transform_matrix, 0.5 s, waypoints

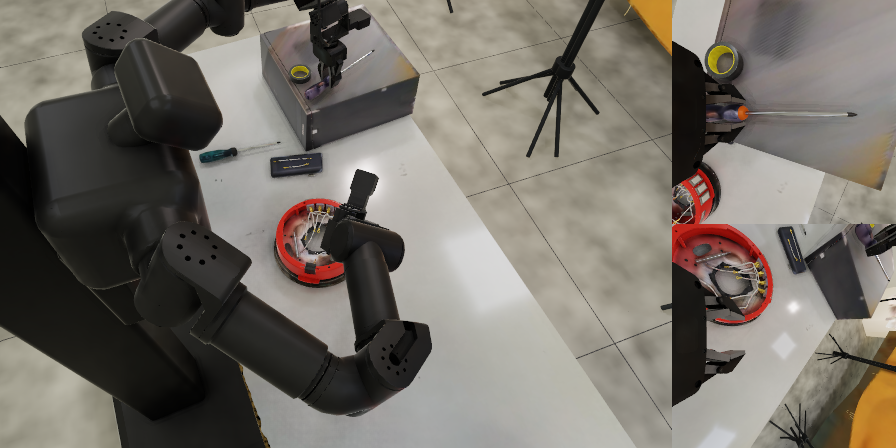R 392 -45 178, 49 32 -81, 66 -74 11, 49. L 495 439 197, -1 -1 -100, 30 -95 1, 30. Camera 81 -566 1189, 21 48 -85, 92 -39 0
right matrix: 0.570 0.659 0.490 0.392 0.587 -0.744 0.318 -0.045 0.575 0.106 -0.811 0.178; gripper: 0.049
left matrix: 0.953 0.301 -0.015 0.495 0.301 -0.953 -0.013 0.439 -0.018 0.008 -1.000 0.197; gripper: 0.030

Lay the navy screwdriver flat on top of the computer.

right matrix: 0.573 0.658 0.488 0.391 0.588 -0.745 0.315 -0.046 0.571 0.107 -0.814 0.176; gripper: 0.050
left matrix: 0.954 0.300 -0.017 0.496 0.300 -0.954 -0.009 0.441 -0.019 0.003 -1.000 0.187; gripper: 0.000
